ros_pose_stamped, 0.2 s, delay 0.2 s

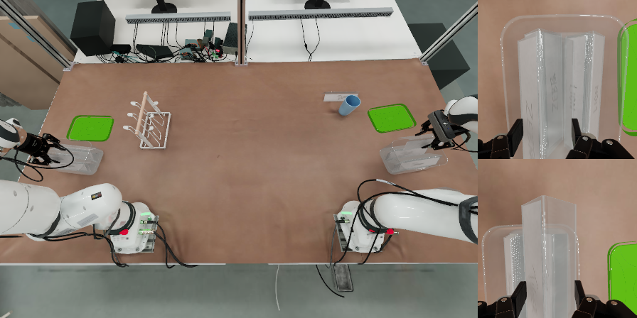R 317 -809 166, 2 4 -100, 99 13 3, 60. L 273 876 129, 0 -4 -100, 99 -13 1, 60. Camera -53 22 936, 35 1 -94, -1 -100 -1
right_pose: {position: {x: 0.3174, y: -0.8086, z: 0.1662}, orientation: {x: -0.660, y: -0.751, z: -0.024, w: 0.006}}
right_gripper: {position: 0.0601}
left_pose: {position: {x: 0.2734, y: 0.8759, z: 0.1291}, orientation: {x: 0.752, y: 0.659, z: -0.011, w: 0.015}}
left_gripper: {position: 0.0603}

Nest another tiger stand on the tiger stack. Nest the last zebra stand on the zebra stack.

right_pose: {position: {x: 0.3145, y: -0.8481, z: 0.1173}, orientation: {x: -0.654, y: -0.757, z: 0.000, w: 0.001}}
right_gripper: {position: 0.0205}
left_pose: {position: {x: 0.2720, y: 0.8933, z: 0.1016}, orientation: {x: 0.753, y: 0.658, z: -0.001, w: -0.001}}
left_gripper: {position: 0.0195}
